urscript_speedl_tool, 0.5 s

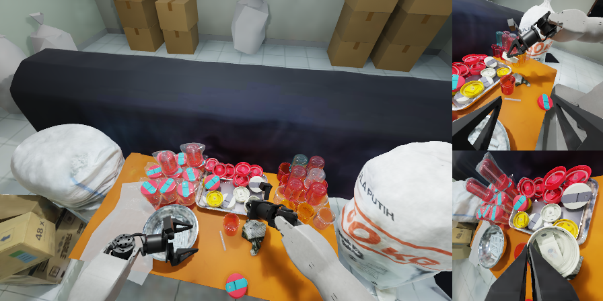R 86 771 379, -49 65 58, 85 50 16, 4. L -119 719 231, 92 31 24, 31 -20 -93, 89. Base. Camera 965, 0 75 66, 100 0 0

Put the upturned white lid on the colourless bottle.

speedl(in_tool([-0.031, -0.040, -0.095, 0.58, 0.24, 0.22]), a=5) # right
rq_move(255) # right
speedl(in_tool([0.018, -0.033, 0.126, -0.54, 0.40, 0.16]), a=5) # left
rq_move(3) # left
set_base([0.000, 0.000, 0.000])
